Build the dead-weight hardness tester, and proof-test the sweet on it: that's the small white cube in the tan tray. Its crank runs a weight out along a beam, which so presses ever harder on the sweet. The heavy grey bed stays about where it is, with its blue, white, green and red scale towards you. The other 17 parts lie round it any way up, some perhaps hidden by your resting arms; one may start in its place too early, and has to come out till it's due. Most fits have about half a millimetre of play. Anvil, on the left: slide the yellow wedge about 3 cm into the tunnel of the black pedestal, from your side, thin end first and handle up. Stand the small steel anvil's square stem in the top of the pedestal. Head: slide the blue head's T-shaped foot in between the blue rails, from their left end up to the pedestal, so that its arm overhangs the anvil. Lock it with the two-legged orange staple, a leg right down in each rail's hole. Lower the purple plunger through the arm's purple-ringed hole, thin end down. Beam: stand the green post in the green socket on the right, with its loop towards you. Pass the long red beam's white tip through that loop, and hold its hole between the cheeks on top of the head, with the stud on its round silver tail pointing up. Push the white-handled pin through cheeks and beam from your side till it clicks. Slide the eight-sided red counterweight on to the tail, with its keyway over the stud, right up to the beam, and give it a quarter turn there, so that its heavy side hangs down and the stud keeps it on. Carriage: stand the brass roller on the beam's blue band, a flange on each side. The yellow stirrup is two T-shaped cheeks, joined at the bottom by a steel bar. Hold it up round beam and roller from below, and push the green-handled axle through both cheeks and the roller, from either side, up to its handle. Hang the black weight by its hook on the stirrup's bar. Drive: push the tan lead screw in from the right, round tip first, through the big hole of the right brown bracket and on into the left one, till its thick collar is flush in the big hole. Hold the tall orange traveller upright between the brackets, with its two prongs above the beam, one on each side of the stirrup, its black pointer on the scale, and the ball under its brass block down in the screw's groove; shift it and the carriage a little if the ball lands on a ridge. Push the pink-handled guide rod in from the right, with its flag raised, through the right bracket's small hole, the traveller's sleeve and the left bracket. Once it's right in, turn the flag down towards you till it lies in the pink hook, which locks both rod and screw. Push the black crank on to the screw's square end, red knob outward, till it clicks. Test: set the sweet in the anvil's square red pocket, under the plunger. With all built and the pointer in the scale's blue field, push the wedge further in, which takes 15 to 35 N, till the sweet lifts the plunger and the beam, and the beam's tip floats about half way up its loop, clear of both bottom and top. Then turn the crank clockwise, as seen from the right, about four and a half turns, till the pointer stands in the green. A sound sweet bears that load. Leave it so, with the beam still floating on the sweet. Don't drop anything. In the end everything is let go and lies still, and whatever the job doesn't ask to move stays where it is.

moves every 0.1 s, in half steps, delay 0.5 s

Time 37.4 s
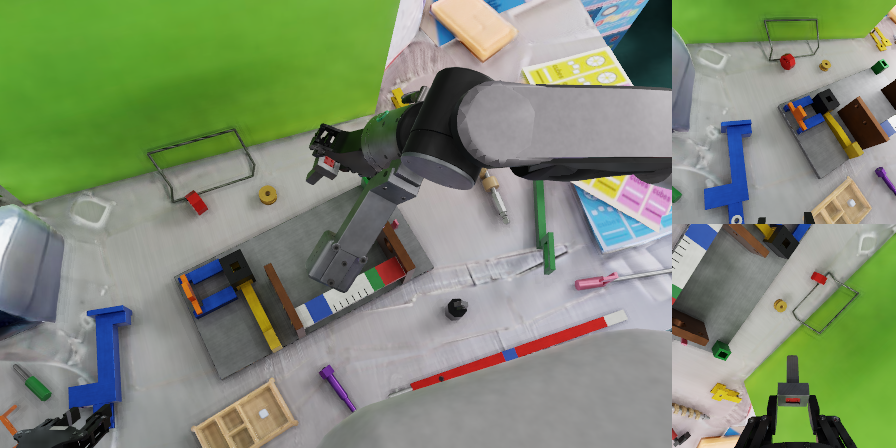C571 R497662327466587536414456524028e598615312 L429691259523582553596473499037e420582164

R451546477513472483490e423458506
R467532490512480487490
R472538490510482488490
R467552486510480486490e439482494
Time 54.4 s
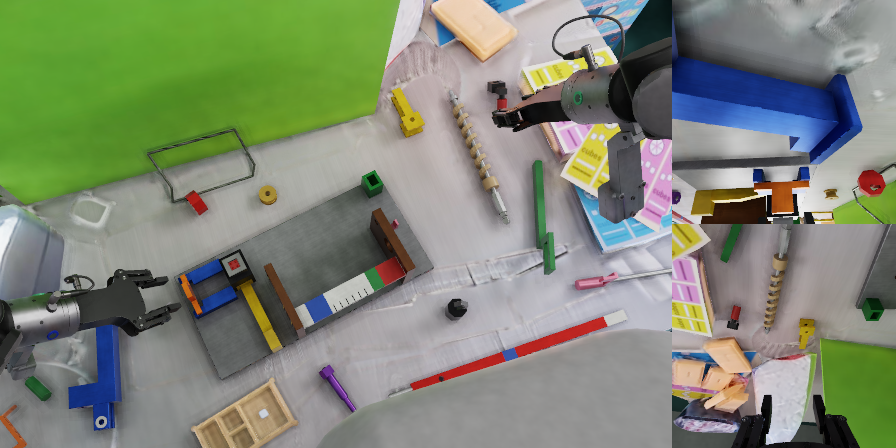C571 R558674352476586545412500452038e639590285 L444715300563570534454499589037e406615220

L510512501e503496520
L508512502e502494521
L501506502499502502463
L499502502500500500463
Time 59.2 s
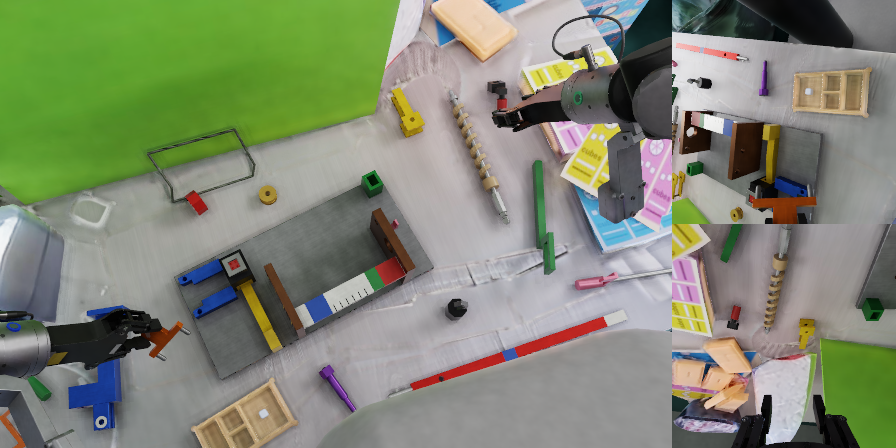C571 R558674352476586545412500452038e639590285 L444692282557579523441559445023e403597200

L496504484475472493490
L498502485476472491490
L496502484476472491490
L496504484476472491490
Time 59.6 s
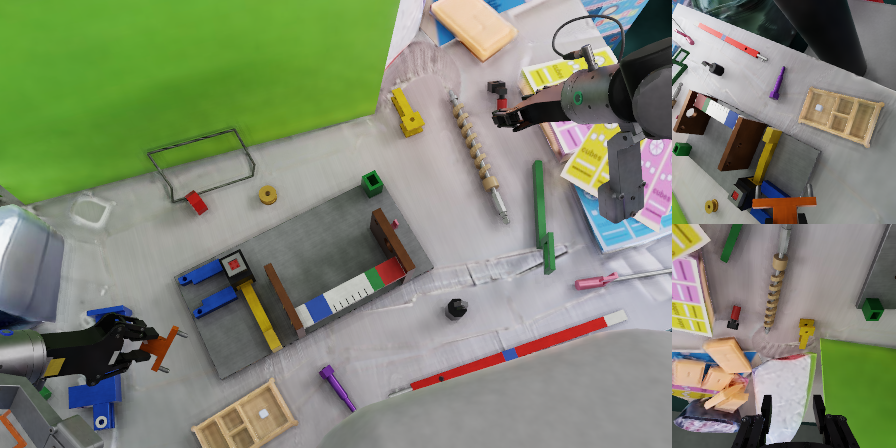C571 R558674352476586545412500452038e639590285 L444693278558579521458550424023e403597199

L496506484476472491490
L496522484475472493490
L496540484475470493490
L499560483478474491490
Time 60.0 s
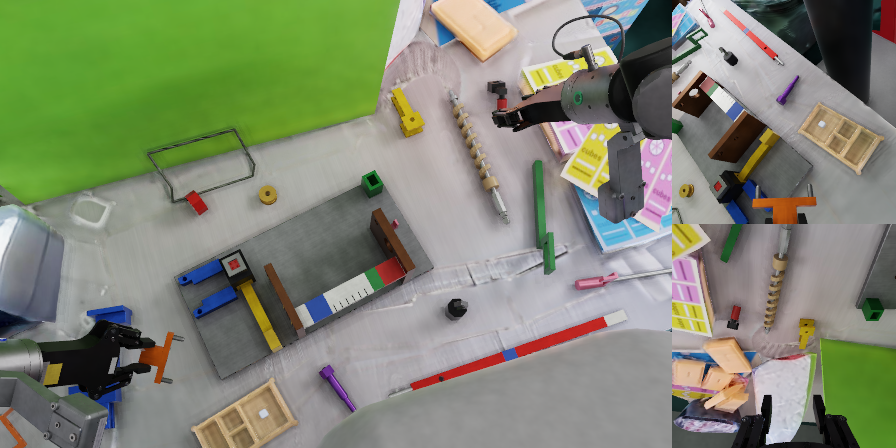C571 R558674352476586545412500452038e639590285 L443694275559579518479537409023e404597197

L498572485479478492490e498532527
L498568485481482494490e499534525
L501568488483484495490
L500572492485484495490
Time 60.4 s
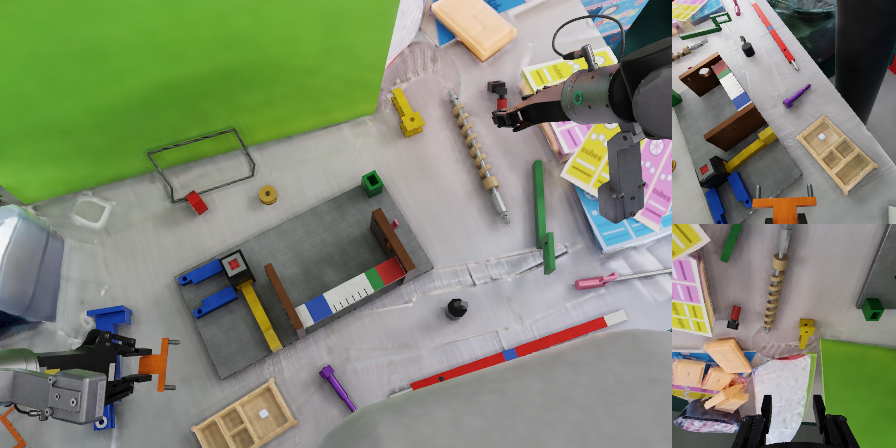C571 R558674352476586545412500452038e639590285 L443697273561578517501521402023e404598198

L498568491487486496490
L499558489490492497490
L500546494496496499490
L501538496
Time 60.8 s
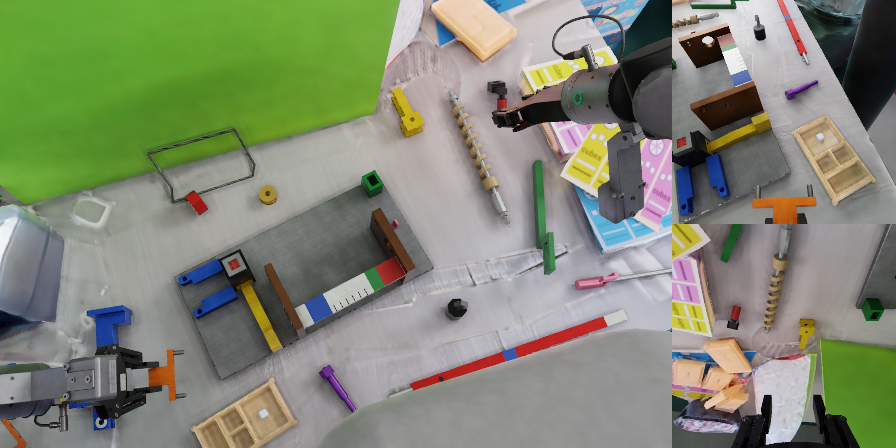C571 R558674352476586545412500452038e639590285 L442710271562577516516508402023e404603203

L499524496496498499490
L501520496
L501520498
L501520498
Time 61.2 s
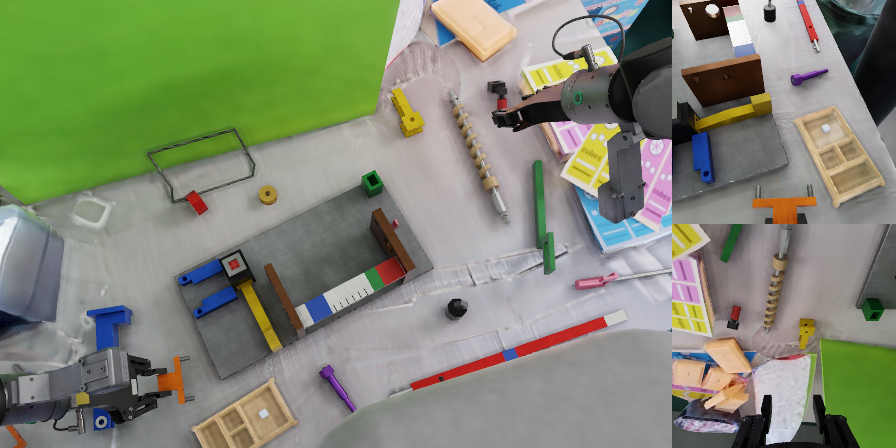C571 R558674352476586545412500452038e639590285 L442722270563576516522502403023e404608209

L499518498
L501512498
L501512498
L500514500
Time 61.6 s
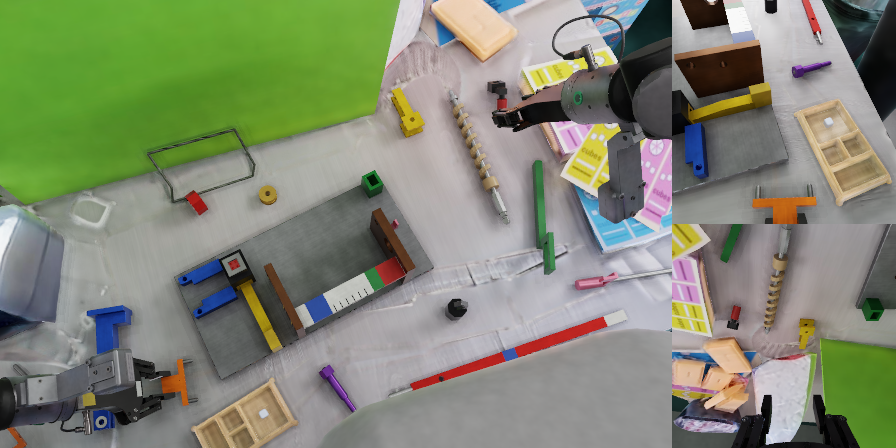C571 R558674352476586545412500452038e639590285 L442726269563576515523501403023e405611211

L501516498
L501510498
L501504498
hold
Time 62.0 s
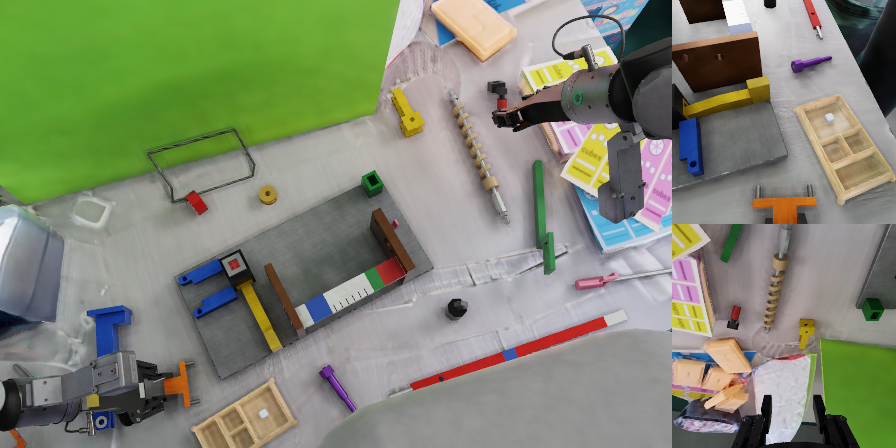C571 R558674352476586545412500452038e639590285 L442728269563576515523501403023e405612213

hold
L500502500500500500514
L500502500500500500511
L500502500500500500508
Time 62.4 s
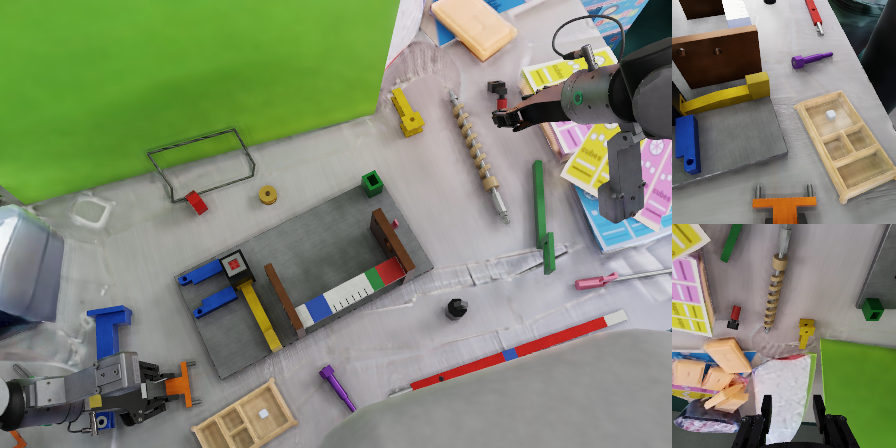C571 R558674352476586545412500452038e639590285 L442730269563576515523500403023e405613214

hold
hold
hold
hold
hold
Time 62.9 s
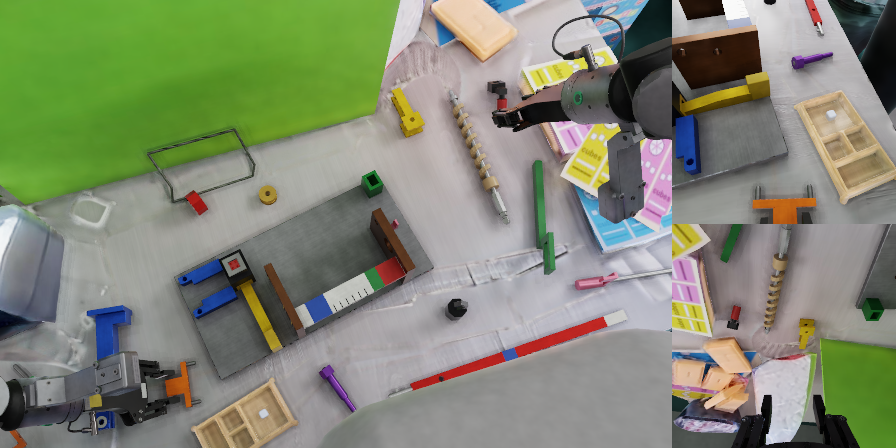C571 R558674352476586545412500452038e639590285 L442730269563576515523501403033e405613214

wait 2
L483478495
L465456492
L464432508504506507500
L478420525507512512500
L496418549511518518500
L503426559512524522500
L512450570512528522500
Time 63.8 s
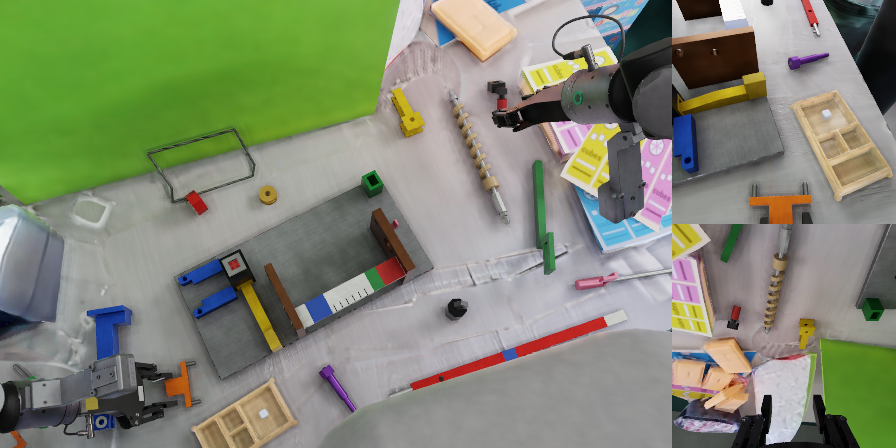C571 R558674352476586545412500452038e639590285 L439727267563576514522499403033e405611212

L511474574513528525500
L516486574512528524500
L516486572510528522500
L516488574510528522500e507518548
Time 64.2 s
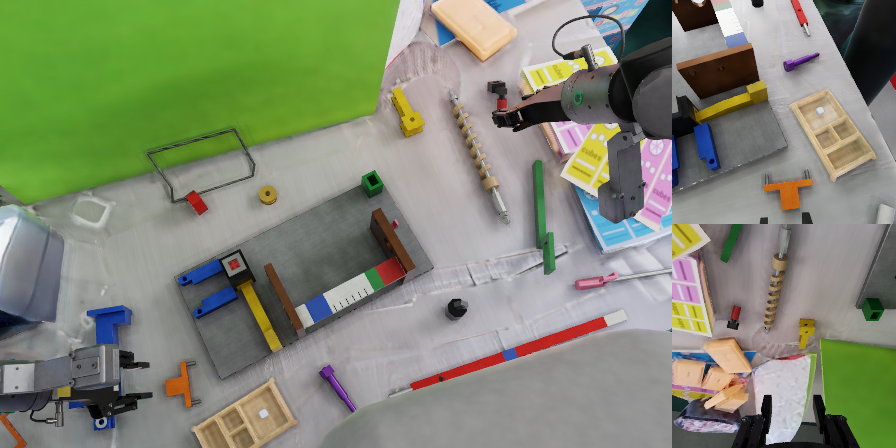C571 R558674352476586545412500452038e639590285 L437713273554583509509505401033e403604209

L514490573512526524500e509518548
L517494570510526522500
L516494567510528524500
L512494572512526524500
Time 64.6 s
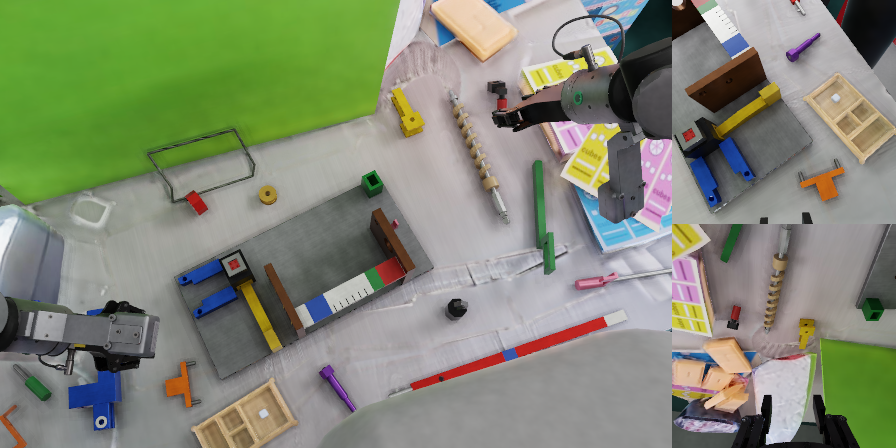C571 R558674352476586545412500452038e639590285 L439710286540591506487512402033e404604216

L514496571510526524500
L513500569510528524500
L513500569510528524500
L512502566507526525500
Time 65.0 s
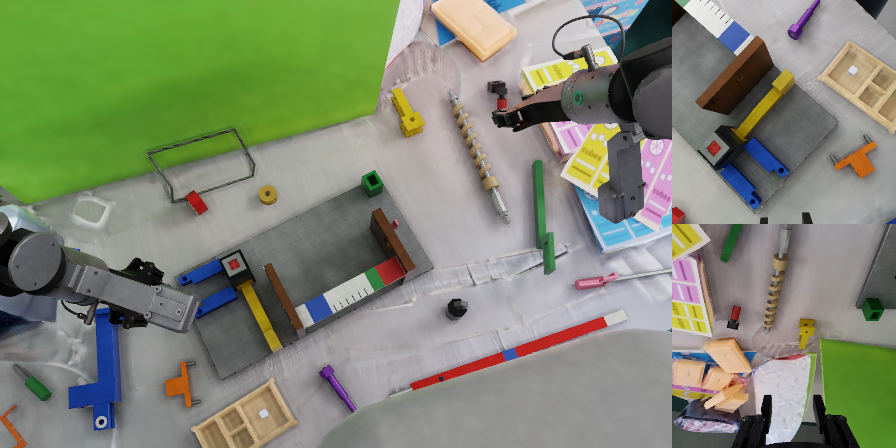C571 R558674352476586545412500452038e639590285 L441709300524597506465515408033e406606227

L513500569509526526500
L514500567510526524500e535512552
L511502560508524521500e533512545
L511502541505516512500
